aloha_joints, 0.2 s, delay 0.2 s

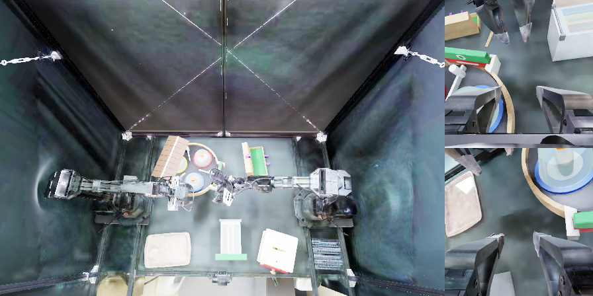R joints -9 6 21 36 22 -14, 23 40 158, -12 70 -70, 89 -23 -38, 33. L joints 3 -32 54 1 23 8, 19 150 182, 4 -70 -71, -99 7 -12, 45. Camera -221 -1 1245, 42 1 -91, 1 -100 0
[0.059, -0.560, 0.949, 0.023, 0.397, 0.141, 0.72, -0.154, 0.098, 0.368, 0.631, 0.383, -0.246, 0.53]

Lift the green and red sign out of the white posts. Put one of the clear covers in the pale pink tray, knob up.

[0.313, -0.376, 0.631, -0.086, 0.847, 0.306, 0.71, -0.399, 0.127, 0.232, 0.762, 0.827, -0.735, 0.51]
